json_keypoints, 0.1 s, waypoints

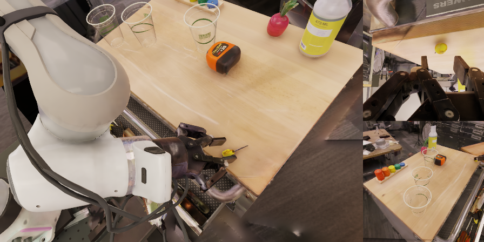R 429 -269 35, 73 -32 -60, 39 92 -2, 40. Camera 320 -372 451, 20 46 -86, 71 -68 -20
{"arm": {"points": [341.9, -230.7, 107.3, 418.0, -296.5, 35.4, 441.0, -241.4, 34.1]}}

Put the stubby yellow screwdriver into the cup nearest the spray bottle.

{"arm": {"points": [343.5, -228.6, 99.8, 416.6, -294.3, 24.7, 441.4, -239.6, 25.0]}}
